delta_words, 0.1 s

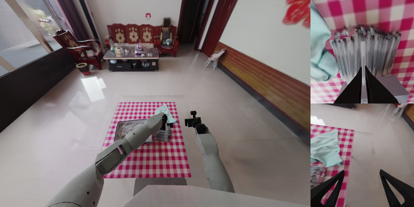R 338 718 429, 5 64 77, 99 -13 4, 89. L 69 818 382, 4 100 0, -9 1 -100, 8. Base. Camera 880, 0 75 66, 100 0 0

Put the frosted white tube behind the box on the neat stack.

R right 0 tipaway 0 close 1 L left 2 away 4 ccw 1 open 15 B500500500
